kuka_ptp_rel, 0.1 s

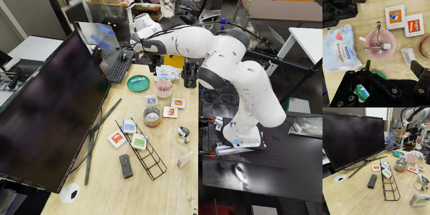R joints 23 38 -63 -93 28 99 -38, 532 -285 231, -23 3 -97, 12 99 0, 87. Camera 384 525 925, 9 -59 -80, -99 -15 0

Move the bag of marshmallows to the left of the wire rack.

PTP_REL {A1 -1.51, A2 0.90, A3 0.44, A4 0.25, A5 0.51, A6 0.57, A7 -1.16}
